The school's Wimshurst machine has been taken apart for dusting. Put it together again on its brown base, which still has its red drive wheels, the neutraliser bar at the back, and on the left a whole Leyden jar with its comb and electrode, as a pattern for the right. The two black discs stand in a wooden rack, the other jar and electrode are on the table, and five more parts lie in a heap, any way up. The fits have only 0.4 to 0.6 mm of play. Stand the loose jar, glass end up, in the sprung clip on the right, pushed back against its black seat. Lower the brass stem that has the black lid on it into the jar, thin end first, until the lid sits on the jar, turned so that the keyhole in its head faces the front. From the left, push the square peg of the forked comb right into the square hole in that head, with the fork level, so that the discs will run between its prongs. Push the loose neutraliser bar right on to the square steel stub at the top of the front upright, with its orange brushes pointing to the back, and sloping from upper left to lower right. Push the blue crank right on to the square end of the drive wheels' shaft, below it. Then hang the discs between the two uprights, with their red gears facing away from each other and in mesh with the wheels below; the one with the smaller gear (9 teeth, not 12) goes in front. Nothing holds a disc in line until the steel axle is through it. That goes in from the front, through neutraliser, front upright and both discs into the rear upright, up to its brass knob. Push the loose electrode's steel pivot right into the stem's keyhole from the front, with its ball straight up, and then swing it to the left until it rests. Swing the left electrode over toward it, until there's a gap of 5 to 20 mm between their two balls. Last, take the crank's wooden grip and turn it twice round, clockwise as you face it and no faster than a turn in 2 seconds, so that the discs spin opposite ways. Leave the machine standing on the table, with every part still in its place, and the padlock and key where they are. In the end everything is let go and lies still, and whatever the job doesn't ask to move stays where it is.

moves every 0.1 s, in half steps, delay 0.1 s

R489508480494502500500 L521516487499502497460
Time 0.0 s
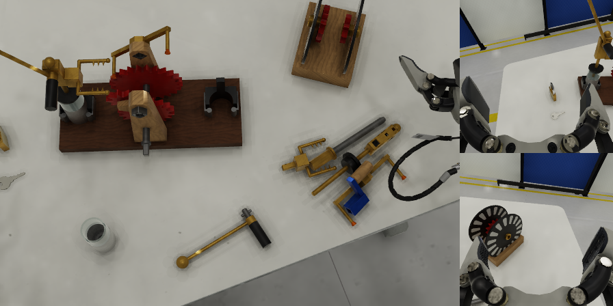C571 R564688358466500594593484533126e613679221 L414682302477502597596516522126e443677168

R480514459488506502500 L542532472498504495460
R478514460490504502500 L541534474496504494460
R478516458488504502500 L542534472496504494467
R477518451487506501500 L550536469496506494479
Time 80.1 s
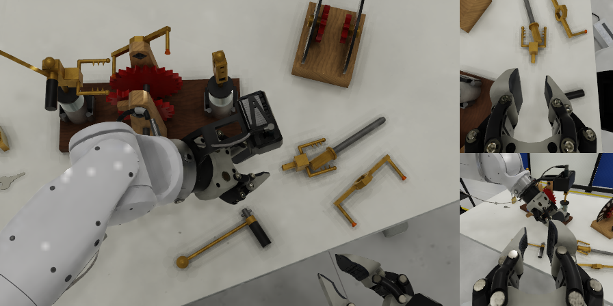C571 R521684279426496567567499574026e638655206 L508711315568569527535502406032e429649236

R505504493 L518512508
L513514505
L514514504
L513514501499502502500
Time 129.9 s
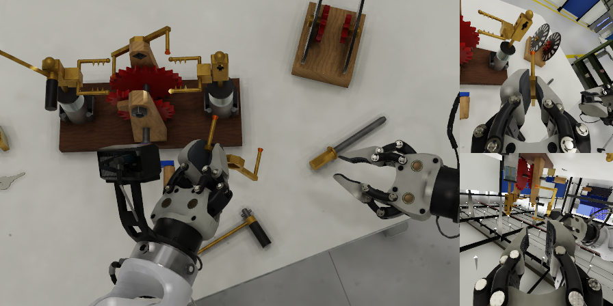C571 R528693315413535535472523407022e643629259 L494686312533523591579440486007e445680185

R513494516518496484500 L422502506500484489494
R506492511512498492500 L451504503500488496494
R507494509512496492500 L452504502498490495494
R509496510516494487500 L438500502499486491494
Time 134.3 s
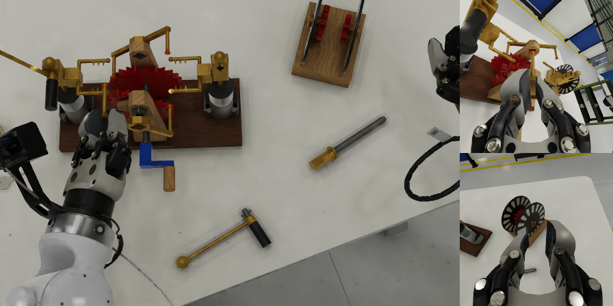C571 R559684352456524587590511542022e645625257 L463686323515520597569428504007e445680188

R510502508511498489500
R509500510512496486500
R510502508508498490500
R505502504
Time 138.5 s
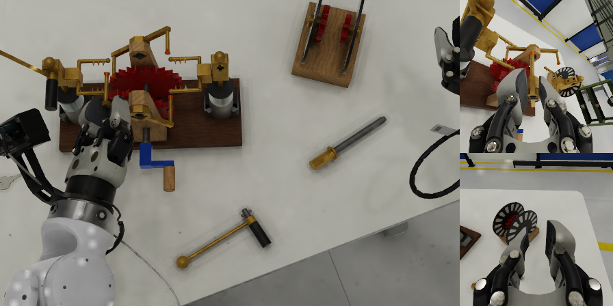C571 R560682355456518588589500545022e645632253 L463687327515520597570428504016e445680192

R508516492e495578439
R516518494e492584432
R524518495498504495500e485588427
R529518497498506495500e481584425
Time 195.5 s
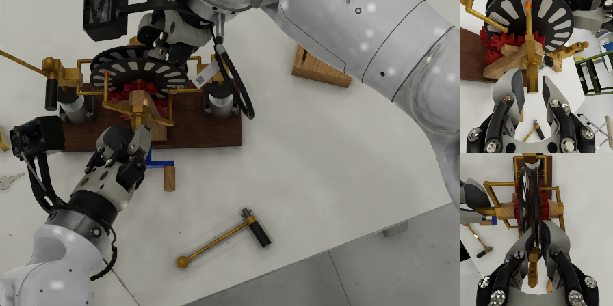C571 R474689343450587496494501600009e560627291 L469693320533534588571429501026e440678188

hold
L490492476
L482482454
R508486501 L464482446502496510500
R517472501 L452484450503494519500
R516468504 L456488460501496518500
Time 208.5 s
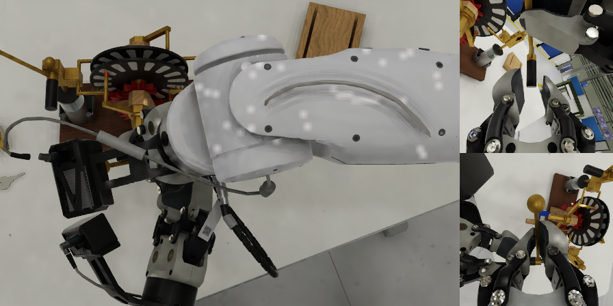C571 R473676304451587509474476594004e581619296 L489676299521503598549413492026e458680165

L505502515
L505502515
L504502512
L501502507
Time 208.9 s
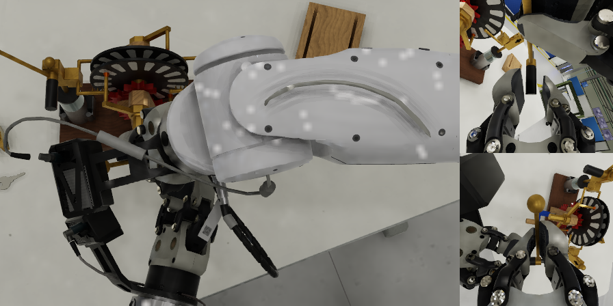C571 R473676304451587509474476594004e581619296 L490676302521503598549413492026e459681168

L501504503
L502504501
hold
L503502499499500502474
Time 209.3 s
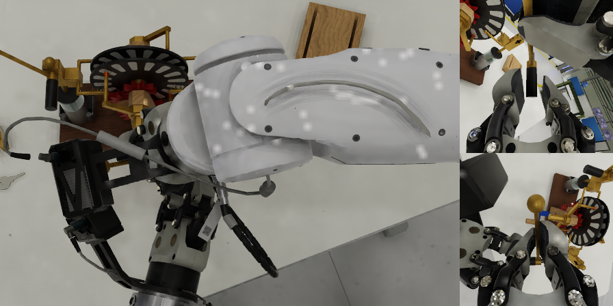C571 R473676304451587509474476594004e581619296 L490676302521503598549413492026e459681169

L503502499499500502474
L503500499500500500486
L503500499500500500486
L503500499500500500486
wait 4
R500500500500500500514
R500500500500500500513
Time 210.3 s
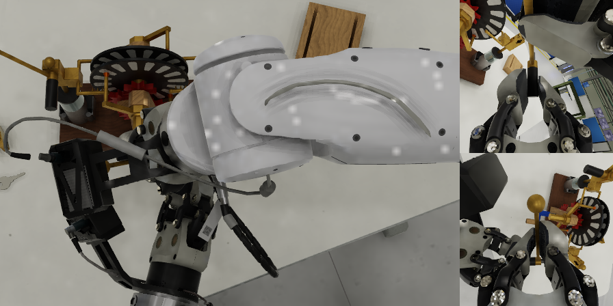C571 R473676304451587509474476594005e581619296 L490677302521503598550413492014e459681169

R500500500500500500510
L495498502
L496498500
L496500500
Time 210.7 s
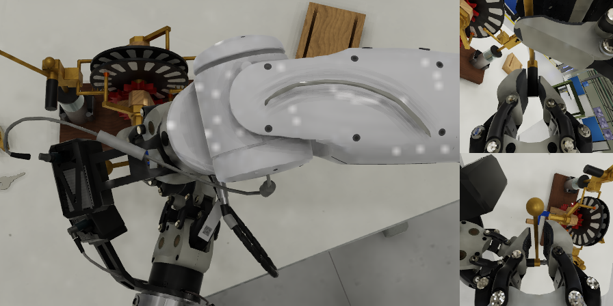C571 R473676304451587509474476594016e581619296 L490677302521503598549413492014e459681169

hold
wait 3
R514478497
R526456494
R547460491501506513500
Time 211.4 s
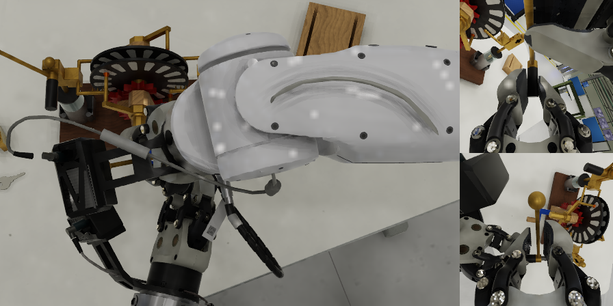C571 R475674304451587509474476594016e584619295 L490677302521503598549413492014e459681169

R562478487500512526500
R550500488498508516500
R545514486497506518500
R551518487497510529500
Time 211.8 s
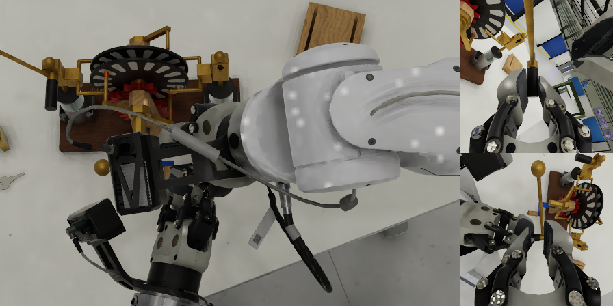C571 R483669302440579512483473595016e600620293 L490677302521503598549413492014e459681168

R569530485494514530500
R566528482494514530500e608548439
R567530480496514531500e602540427
R567530480493514532500
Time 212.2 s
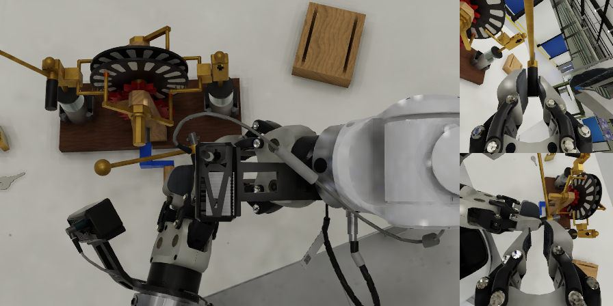C571 R494672301424563518499472596016e620627283 L490677302521503598549413492014e459681169

R569532481494514530500 L501504507495502511490
R568534483494514530500 L505506513491502522490
R569536481492514529500 L509500519492504529490
R570536484492516529500 L510498522491504533490
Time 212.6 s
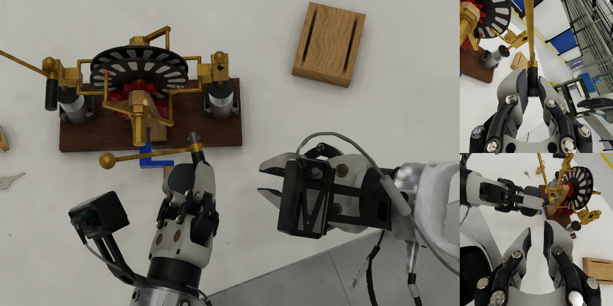C571 R505675298413542525515476596016e637629268 L490679304521511597558419497014e457681171

R569534481492514529500 L509500525489504537490
R567536480493514527500 L512498524492504536490
R569536485493516527500 L510498524490504535490
R567536485492514529500 L512502524488504534490
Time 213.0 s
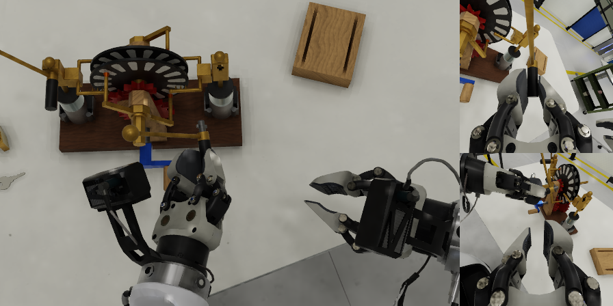C571 R517678296408521533530484594016e645626256 L492681308518526595577436503014e452682180

R567538485494514530500 L511500526490504535490
R567538485495516528500 L509502525489504537490
R556534484493512521500 L509502525489504537490
R544528488495508517500 L509502525490504535490
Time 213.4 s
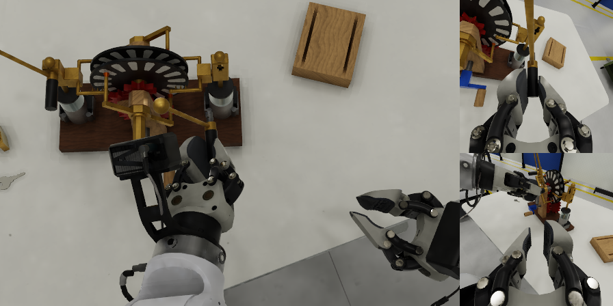C571 R530682294409500542542494591016e647626253 L495684313511539591591459506014e448681192

R523516492495504511500 L508502527490504535490
R507514494 L508502527489504537490
R499504497 L508500532489504537490e509486567
R499504497 L512498533491506533490e523490559
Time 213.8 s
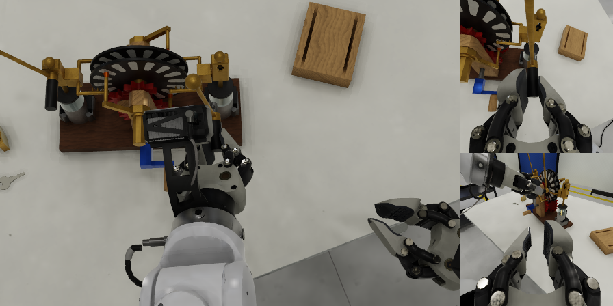C571 R534684294411495545545498589016e647627252 L496687317503549587598481507014e444678205

R499502497 L512496522495502517490
R499502497 L507492520500500506490
L505494519500502504490
L503494519e523504507
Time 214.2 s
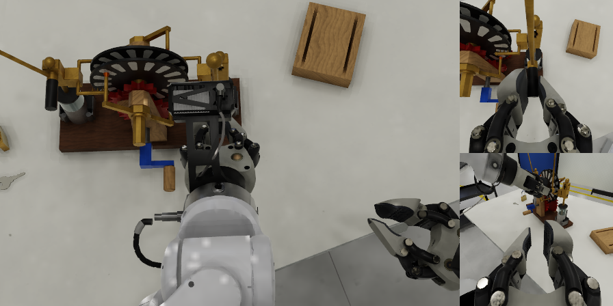C571 R534684293411495545545499589016e647627252 L497687322496553584600497506014e447677213

L504496517e527508503
L503500514498498499490
L503498514
L503494519501500503490
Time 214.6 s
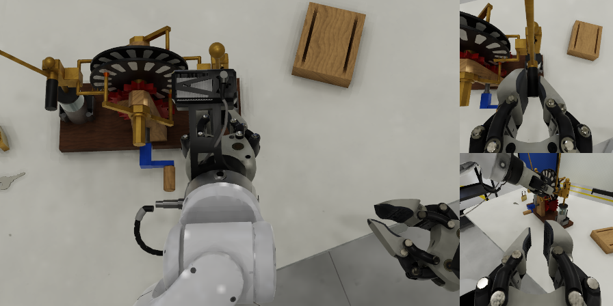C571 R534684293411496545545499590016e647627252 L497688325496554584600499505014e450677214

L502494512
L502494505
L504494502e512504498
L504494502e512504498
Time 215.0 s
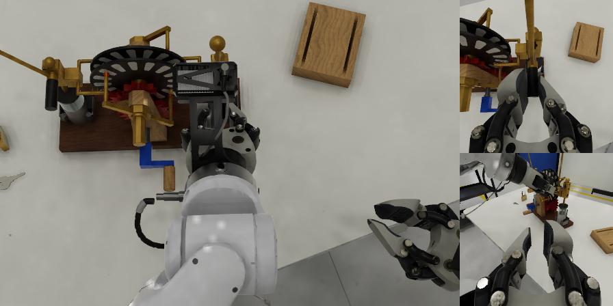C571 R534684293411496544545499590016e647627252 L497687327495554584600500505014e451677216

L504498500
L504496502
L504496502
hold
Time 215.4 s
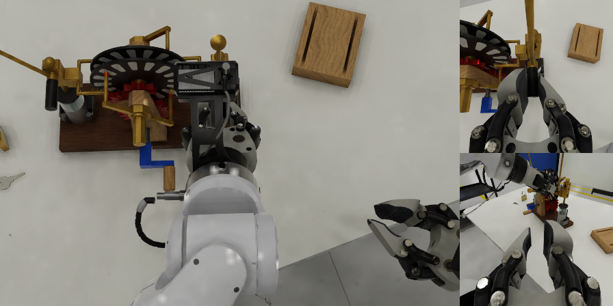C571 R534684293411496544545499590016e647627252 L497687327495554584600500505014e452677215

hold
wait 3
L501500503501496498490
L502502505501492498490
L503502508
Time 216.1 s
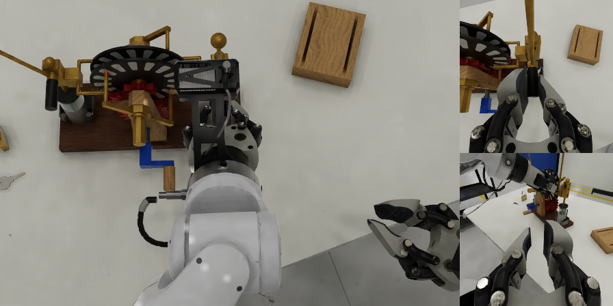C571 R534684293411496544545499590016e647627252 L498687327495554584600499506014e453677216

L503502508
L501498507e516504498
L500498504e518506494
L501504503
